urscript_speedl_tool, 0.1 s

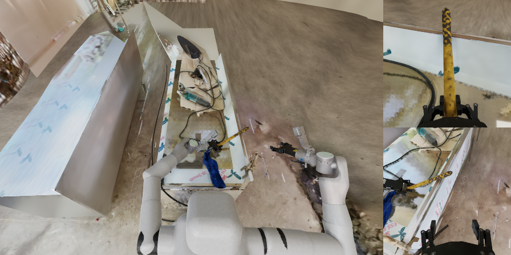R 513 803 515, -32 60 73, 93 4 38, 70. L 222 1014 657, 84 42 35, 38 0 -92, 22. Camera 1051, 1 78 63, 100 -1 0

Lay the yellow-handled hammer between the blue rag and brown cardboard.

speedl(in_tool([0.000, 0.000, 0.000, 0.00, 0.00, 0.00]), a=5) # right
rq_move(0) # right
speedl(in_tool([0.082, 0.002, -0.036, 0.00, 0.00, 0.00]), a=5) # left
rq_move(255) # left
